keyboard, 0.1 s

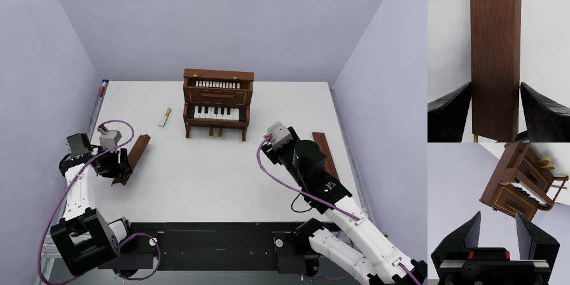R 210 705 432, -32 28 91, -78 46 -42, 54. L -317 868 399, 31 78 54, 95 -23 -21, 55. Camera 971, 1 86 51, 100 -1 0

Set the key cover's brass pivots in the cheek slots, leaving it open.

R> a4 s1 i2 q1 l1 L> d12 r8 s1 k1 e1 l2 x41
